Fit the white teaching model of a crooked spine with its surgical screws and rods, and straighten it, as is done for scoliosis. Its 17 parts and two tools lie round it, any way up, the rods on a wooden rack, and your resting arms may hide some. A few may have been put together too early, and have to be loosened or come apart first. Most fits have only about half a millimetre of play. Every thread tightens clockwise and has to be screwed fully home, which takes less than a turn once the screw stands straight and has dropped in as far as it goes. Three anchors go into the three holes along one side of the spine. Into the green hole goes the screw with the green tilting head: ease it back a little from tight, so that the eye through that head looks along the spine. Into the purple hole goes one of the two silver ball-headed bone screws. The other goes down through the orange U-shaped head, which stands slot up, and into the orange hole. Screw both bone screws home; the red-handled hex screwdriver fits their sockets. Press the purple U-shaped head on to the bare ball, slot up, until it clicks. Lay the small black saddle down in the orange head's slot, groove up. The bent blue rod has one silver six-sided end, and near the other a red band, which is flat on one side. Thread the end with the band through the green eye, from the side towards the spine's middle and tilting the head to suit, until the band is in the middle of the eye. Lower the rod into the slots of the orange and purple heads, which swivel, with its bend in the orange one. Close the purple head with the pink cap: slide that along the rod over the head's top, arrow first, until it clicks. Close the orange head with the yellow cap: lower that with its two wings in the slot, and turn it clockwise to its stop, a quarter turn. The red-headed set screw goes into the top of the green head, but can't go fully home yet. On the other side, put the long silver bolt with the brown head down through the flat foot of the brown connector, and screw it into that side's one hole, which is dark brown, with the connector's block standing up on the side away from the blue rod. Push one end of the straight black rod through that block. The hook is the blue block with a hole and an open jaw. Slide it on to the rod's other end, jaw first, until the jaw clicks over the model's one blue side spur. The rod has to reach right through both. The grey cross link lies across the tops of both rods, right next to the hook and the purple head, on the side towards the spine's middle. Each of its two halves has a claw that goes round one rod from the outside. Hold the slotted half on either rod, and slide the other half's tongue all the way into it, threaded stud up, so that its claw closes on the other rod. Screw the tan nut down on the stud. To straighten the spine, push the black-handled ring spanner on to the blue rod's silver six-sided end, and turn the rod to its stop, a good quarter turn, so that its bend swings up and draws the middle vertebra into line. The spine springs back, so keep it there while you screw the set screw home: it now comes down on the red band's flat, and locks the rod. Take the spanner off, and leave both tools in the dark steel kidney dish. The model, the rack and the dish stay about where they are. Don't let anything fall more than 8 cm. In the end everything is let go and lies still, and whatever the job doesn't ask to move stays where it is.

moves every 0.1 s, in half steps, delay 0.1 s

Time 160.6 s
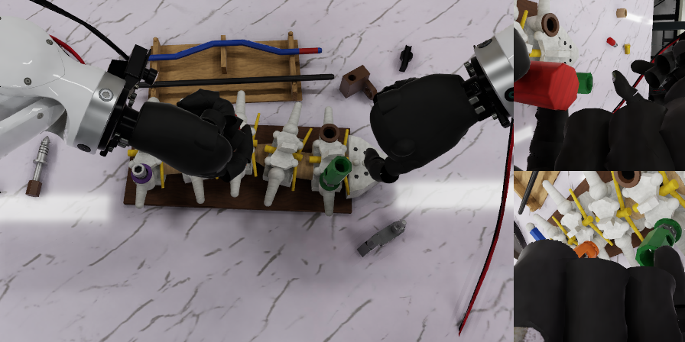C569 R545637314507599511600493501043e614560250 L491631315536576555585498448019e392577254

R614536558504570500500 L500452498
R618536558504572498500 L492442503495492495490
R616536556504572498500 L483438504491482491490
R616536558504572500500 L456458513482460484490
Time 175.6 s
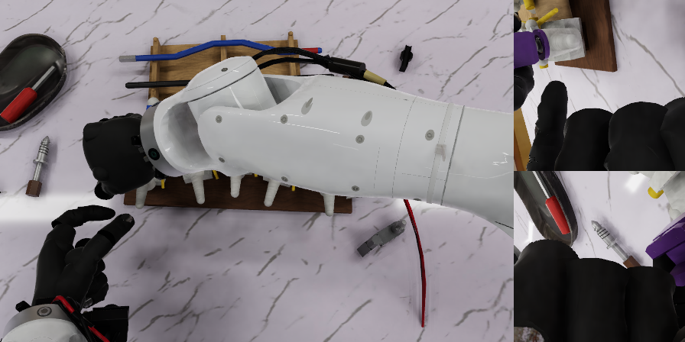C569 R457651311498599516600503492026e563582275 L454648290561513578438570536042e419599169

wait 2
R502492500
R502484500
R500486500
hold
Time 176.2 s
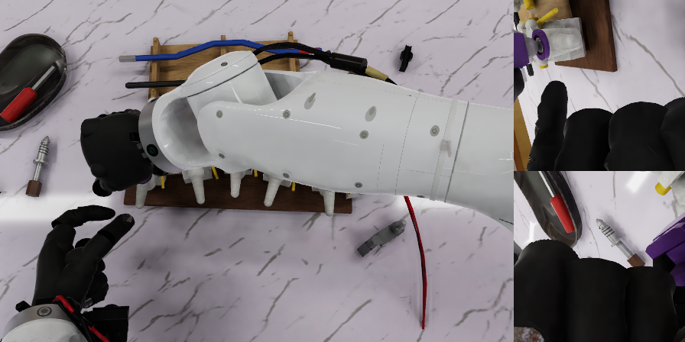C569 R457648312498599516600503492026e563582275 L454648290561513578438570536042e419599169

R500508496
R500514496
R500518496
R499518492
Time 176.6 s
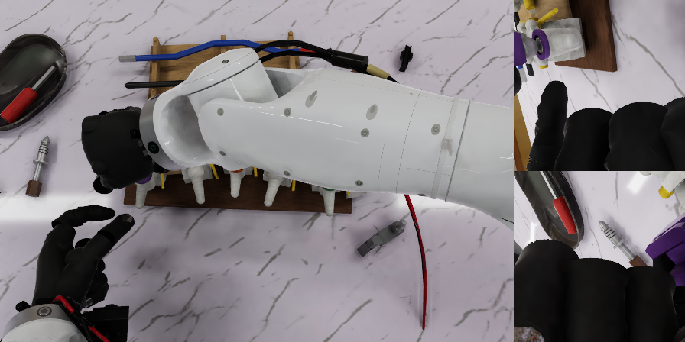C569 R457649313498599517600504492026e563582275 L454648290561513578438570536042e419599169

R499522492
R499524490
R501524490
R501524490
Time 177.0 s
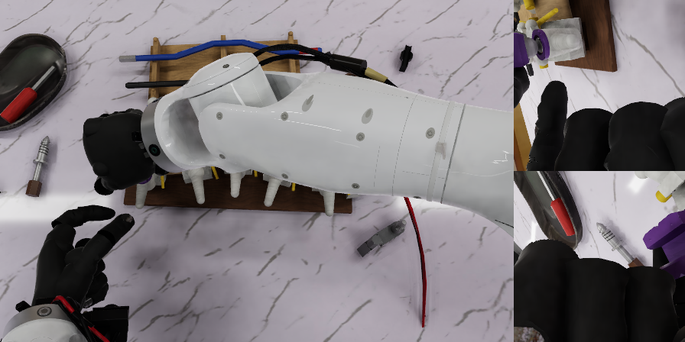C569 R457651313497599517600504492026e563583275 L454648290561513578438570536042e419599169

R501520490
R501518490
R501512490
R501512492
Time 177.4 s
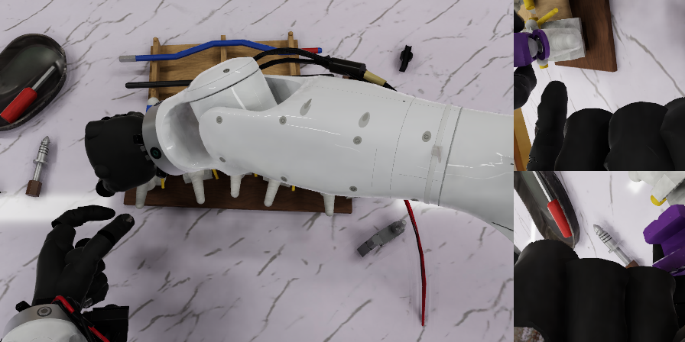C569 R457652313497599517600504492026e562583275 L454648290561513578438570536042e419599169

R501512492
R501512492
R501510492
R503510492
R501512492
R501512492
R501510492
R503510492
R503512492
R501506492
R501502492
R501498492
R501494492
R501496494
R498498496
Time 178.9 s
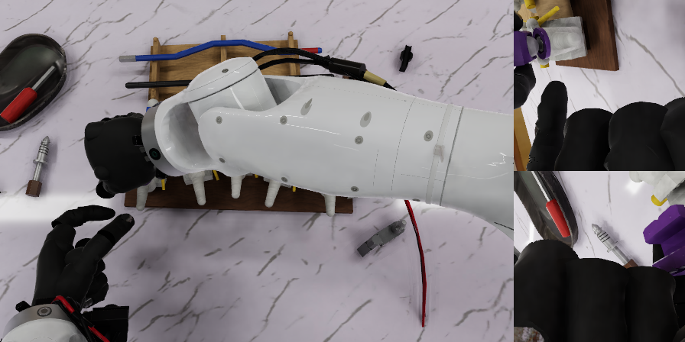C569 R457651312498599517600503492026e563583275 L454648290561513578438570536042e419599169

R499502494
R499502492
R499502492
R499502492
R499502494
R499502494
R499502494
R498502496
R498502496
R498502496
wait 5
L498476502498504500500
L498450504498508500500
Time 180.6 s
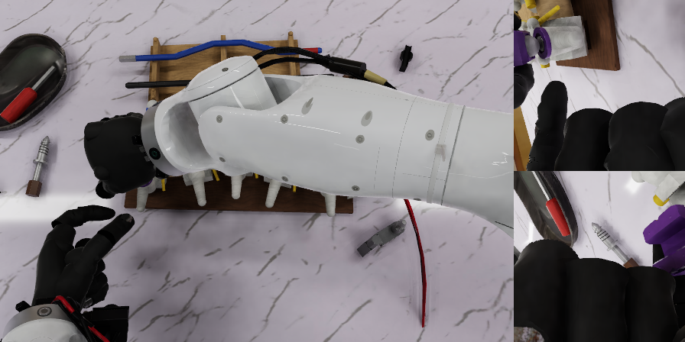C569 R457651312498599516600503492025e563583275 L454647290561514578439570536042e418598170

L492408513500516500500
L490384517500522500500
R500492502 L475370537500550500500
R500482504 L468374551496574498500
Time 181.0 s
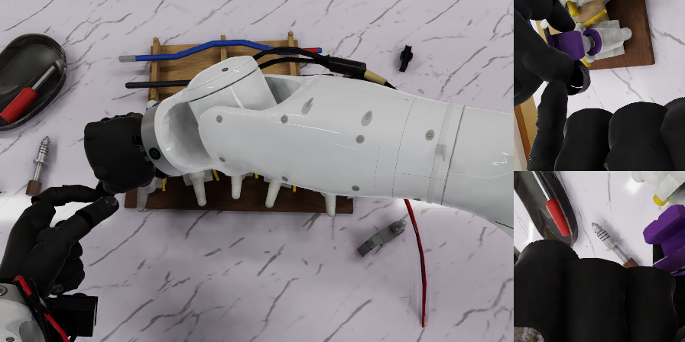C569 R457651312498599516600503492025e563583275 L454631291574515566447574542042e410595172

R501482506512500497490 L450396569500582504500
R502492500525498497490 L452414579504586502500
R500500500500500500490 L500500500500500500500
R500500500500500500490 L500500500500500500500
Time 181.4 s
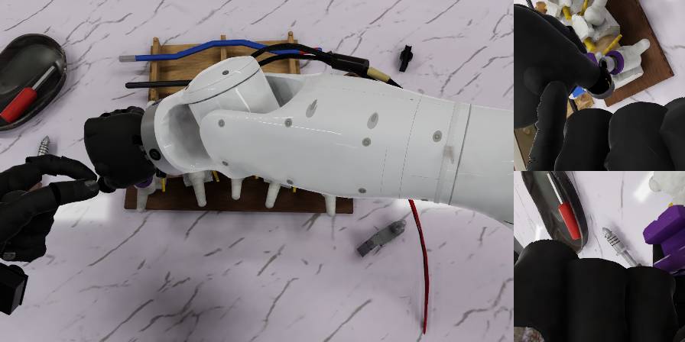C569 R456649310497598517600504494025e564582275 L447623297587518546456573552042e392587183

R511500527512504497490 L542512469488514482500
R506498515508504499490 L513506491495512495500
R501494510 L511500493
R501494510 L511500493
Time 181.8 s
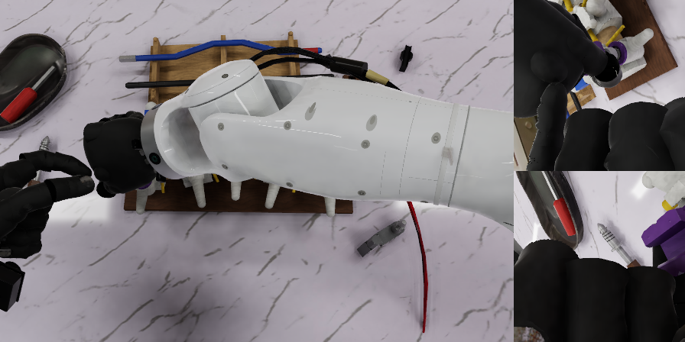C569 R458650312499598521600503492024e564582275 L451625294590515541464578551043e391586183

R501494510 L511500493
R501494510 L511500493
R501494508514502500490 L490504501498514496500
R499492506526500499490 L469508510497526496500
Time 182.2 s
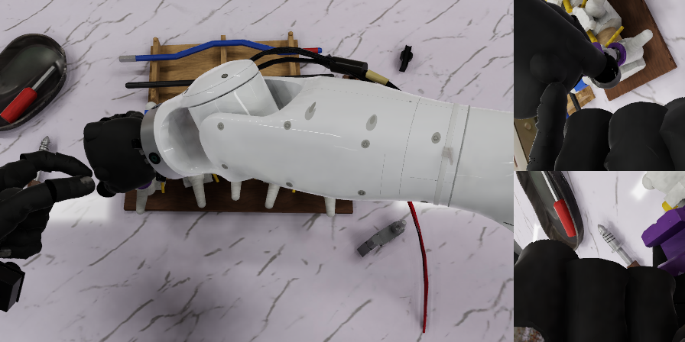C569 R458650313500597523600502492024e564582275 L451625294591515539465579551043e390585185

R496492498532500500490 L437514523498536500500
R497494492530498498490 L411520534500540502500
R503500492531500496490 L414534544498548504500
R506498501532500498490 L431540552498552504500
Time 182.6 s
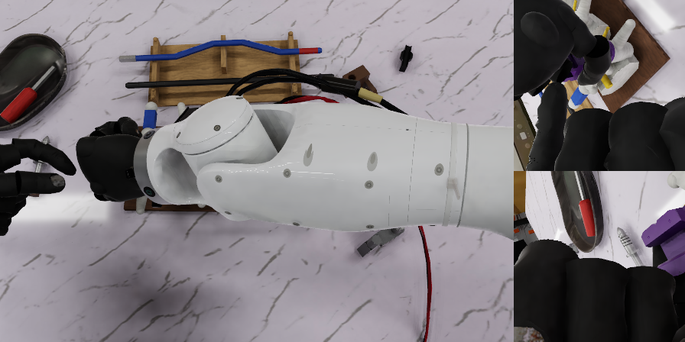C569 R457648313500590544600503493024e566583274 L442628297599511510485581557043e380575195

R504502497518500498490 L453528537499532506500
R506502499518502498490 L468526534502524504500
R505500505514502500490 L493524527500526500500
R502502498516500498490 L494536548500540500500e542590584
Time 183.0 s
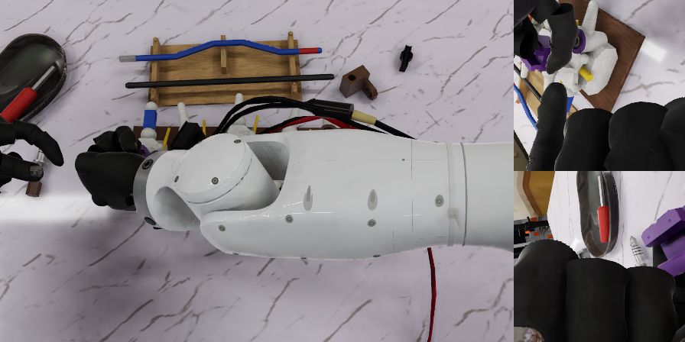C569 R457647312501582558600504493024e566583274 L435634302598512483500581558043e377572215

R503498504523500497490 L499542558500554496500
R502500496522500499490 L501544573499556494500
R502500498514500500490 L513532564500542496500
R504504500 L524524551502528498500
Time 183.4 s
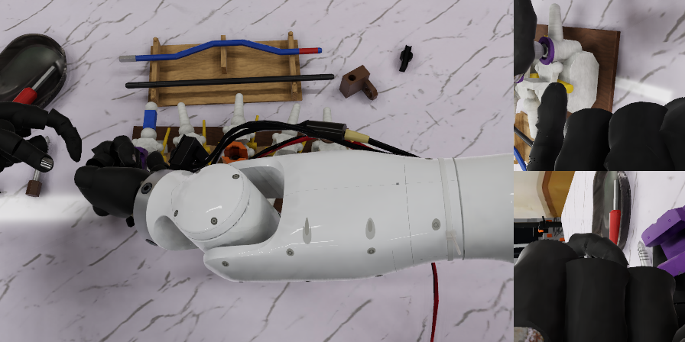C569 R457647311501573569600503494024e566584273 L435645312583509445525582551043e390588237

R503500504 L529516528500512500500
R503500506 L533508514
R503500506 L518504504
R503500506 L508502501
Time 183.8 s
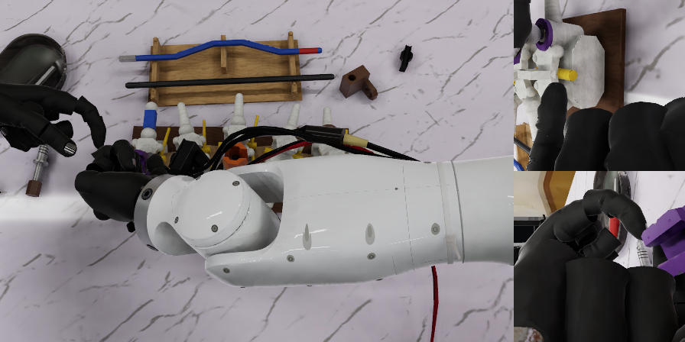C569 R457647311501572569600503495024e566584273 L440647315580509440528582550043e396590246

R503500504
R503500504
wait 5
R498500496492500499490
R499500492484500500490
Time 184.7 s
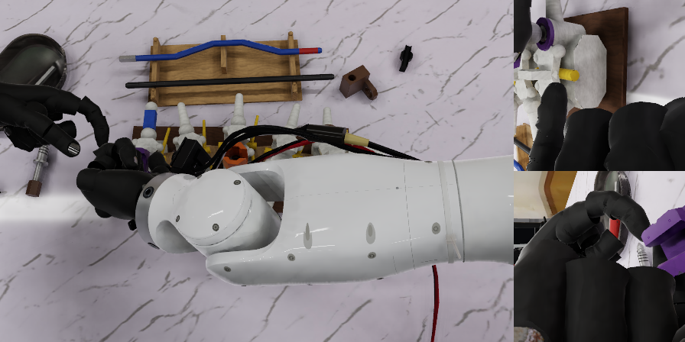C569 R457648312502574568600503494024e566584273 L441647315580509440528582550043e396591246

R497496494482498502490
R497496494482498500490
R497496494484498500490
R497498494484498502490
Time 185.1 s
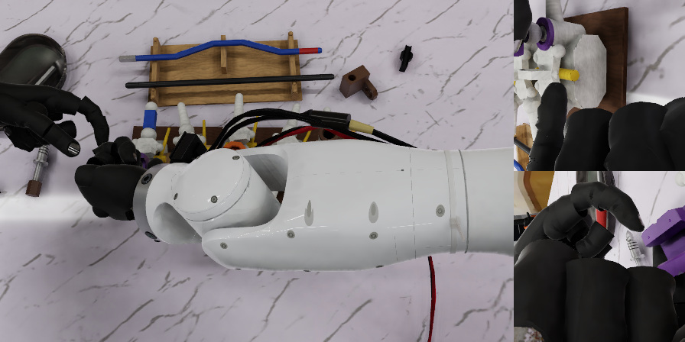C569 R457648310501581559600502495024e566583274 L441647315580509440528582550043e396591246

R498504496490500501490
R500508500
R500506498
R498504496
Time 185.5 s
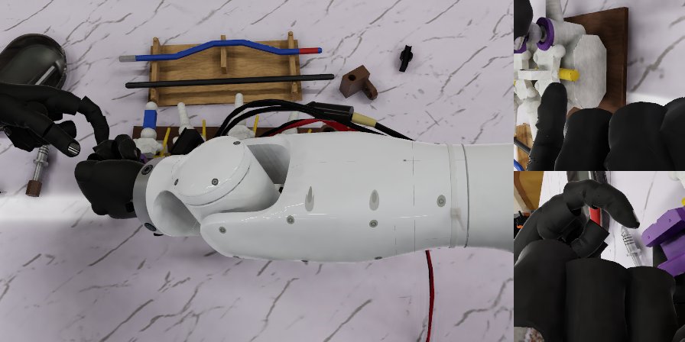C569 R457648310501584554600503495024e566583274 L441647315580509440528582550043e396591246

R498502498
hold
R498500496
R497500496
R497500496
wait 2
